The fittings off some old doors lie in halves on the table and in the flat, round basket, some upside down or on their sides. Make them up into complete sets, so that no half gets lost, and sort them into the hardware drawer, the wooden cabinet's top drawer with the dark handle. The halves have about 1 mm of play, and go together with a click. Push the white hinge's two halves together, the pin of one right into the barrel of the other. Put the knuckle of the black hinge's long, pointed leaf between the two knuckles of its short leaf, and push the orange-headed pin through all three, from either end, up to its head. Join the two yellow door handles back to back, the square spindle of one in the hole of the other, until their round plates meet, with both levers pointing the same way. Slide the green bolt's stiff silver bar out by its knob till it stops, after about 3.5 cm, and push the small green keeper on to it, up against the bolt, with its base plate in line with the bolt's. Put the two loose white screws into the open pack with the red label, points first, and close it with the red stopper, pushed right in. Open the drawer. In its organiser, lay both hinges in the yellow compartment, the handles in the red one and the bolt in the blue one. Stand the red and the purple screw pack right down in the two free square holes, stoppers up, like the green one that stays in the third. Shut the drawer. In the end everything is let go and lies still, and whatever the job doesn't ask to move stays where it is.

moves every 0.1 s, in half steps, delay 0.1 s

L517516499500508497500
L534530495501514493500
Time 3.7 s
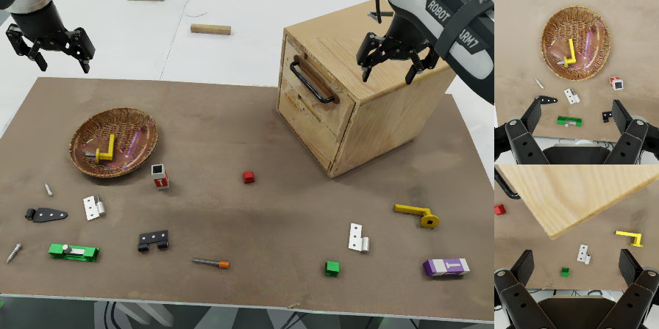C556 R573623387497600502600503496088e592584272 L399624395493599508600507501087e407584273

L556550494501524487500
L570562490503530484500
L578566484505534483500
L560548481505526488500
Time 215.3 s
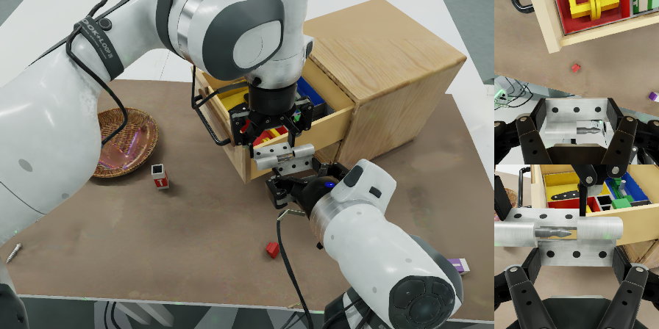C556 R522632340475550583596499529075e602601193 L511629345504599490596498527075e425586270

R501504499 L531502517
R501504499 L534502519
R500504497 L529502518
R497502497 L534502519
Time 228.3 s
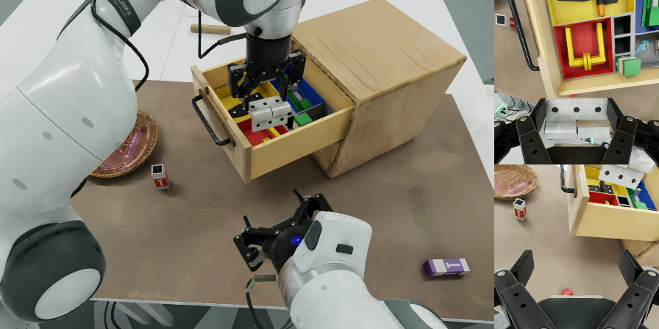C556 R509626316477553581588476541088e614608188 L507623372498600499594502535075e436597290

R467520495497484473500 L479506605514496505490
R473516497496488478500 L483506586512498505490
R473518500496488478500 L482516583512498505490
R472520502497486476500 L482524583513498506490
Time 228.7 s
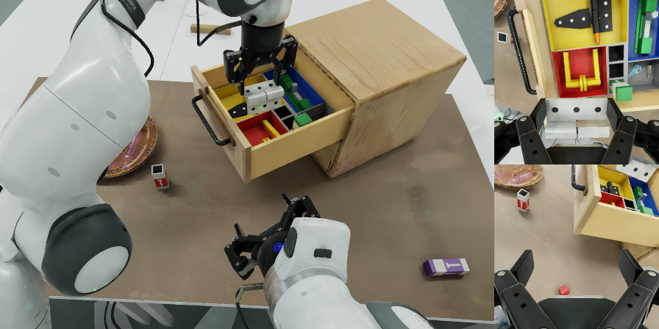C556 R505628314477555580583467546088e613606190 L504624385498600504592501538075e439603297

R467524501498484475500 L479532591516498506490
R473520503497488479500 L485526577514498505490
R472522505497486479500 L486536576516498503490e499510513
R472522507496486478500 L486544576517498505490
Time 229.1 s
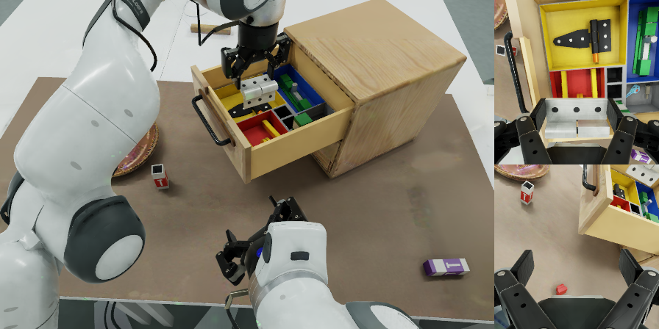C556 R501631313478556580577460550088e611603193 L502630395496600508591500541075e440607301

R469526510496484475500 L482556580519498506490
R475522510497488479500 L481550561515498508490
R475524513497486479500 L480560552515498508490
R473526516497486476500 L480566547516496506490
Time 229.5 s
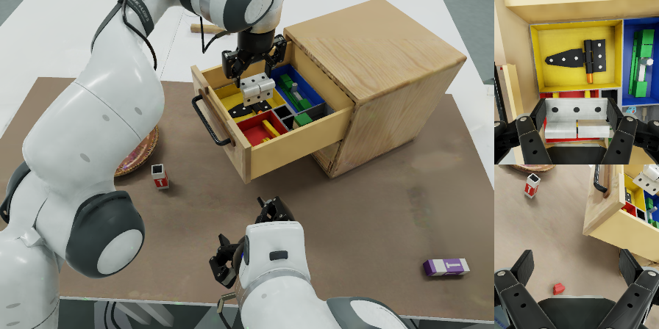C556 R497634314478558578570453554088e608599196 L501638404495599514590499543075e439607302

R471528520498484475500 L477576544517494507490
R476522518497486479500 L475556526513494506490
R473526527497484476500 L474554514513494506490
R469532534498480472500 L475552510514494505490
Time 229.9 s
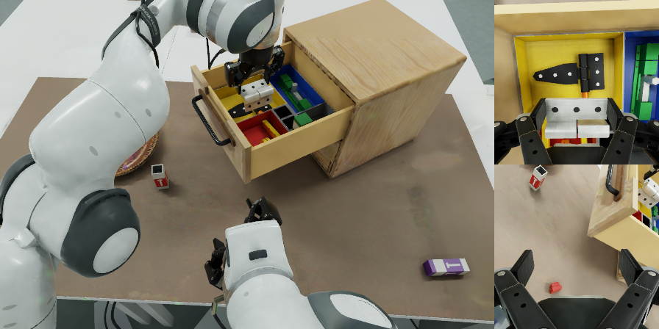C556 R494637314479560577561446559088e606596200 L501650411494598518590497544075e438606301

R467540543499476467500 L475542504513494506490
R465544549499474465500 L474532499510496506490
R465546555499472465500 L477524496509498505490
R465546557499470465500 L479522497507498504490
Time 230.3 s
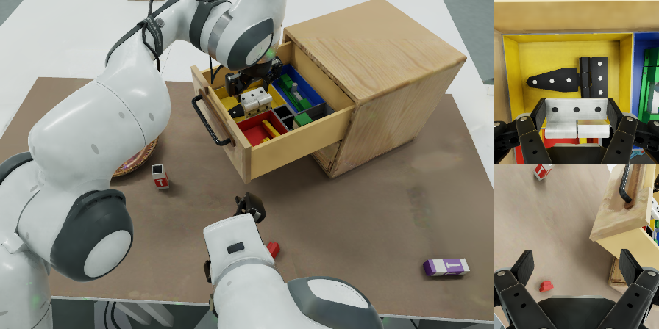C556 R490643318481563575545437564088e601591206 L501657411493598521589497546075e436604300

R470546561499470465500 L479514500507498504490
R471544563499470467500 L479508500507498504490
R476544564499470467500 L478500507507498504490
R478544564499468467500 L475498513507498504490
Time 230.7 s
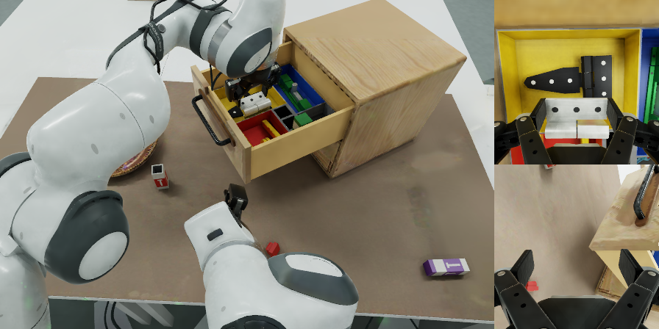C556 R487650325482566573525431568088e596587214 L500659411493598521589496546075e436603299

R481542566499468467500 L472502523507498504490
R484542566499468467500 L469504532507498504490
R487542569497468468500 L468510536506500505490
R490542569497468468500 L471516539506500505490
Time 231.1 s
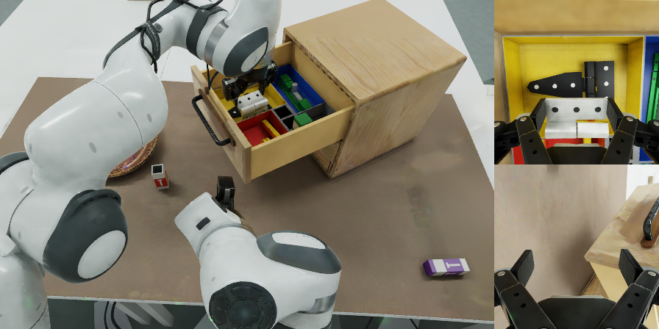C556 R486656332484568572503428569088e591584223 L497660413493597521588496547075e435603299

R490530553497474479500 L479514535506502502490
R490528550497476482500 L486518533506504502490
R493524547497476482500 L488516532506504502490
R496522544497478482500 L489516528506506502490
